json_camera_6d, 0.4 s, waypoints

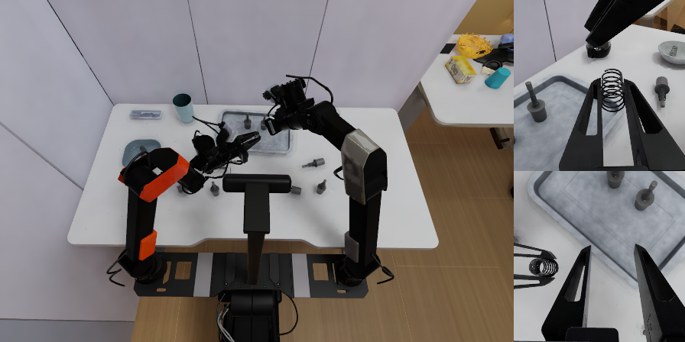R 45 -161 875, -43 -12 90, 80 -51 31, 33. L 0 -112 875, 84 -46 28, 54 74 -41, 17. Camera 873, 2 -49 -87
{"right": {"position": [0.045, -0.161, 0.875], "rotation": [-0.419, -0.853, -0.312, 0.802, -0.508, 0.314], "gripper": 0.033}, "left": {"position": [0.000, -0.112, 0.875], "rotation": [0.017, -0.498, -0.867, 0.538, 0.735, -0.412], "gripper": 0.017}}

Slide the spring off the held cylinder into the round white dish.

{"right": {"position": [0.033, -0.146, 0.853], "rotation": [-0.418, -0.862, -0.287, 0.815, -0.495, 0.301], "gripper": 0.032}, "left": {"position": [0.009, -0.115, 0.880], "rotation": [0.017, -0.498, -0.867, 0.551, 0.728, -0.408], "gripper": 0.003}}
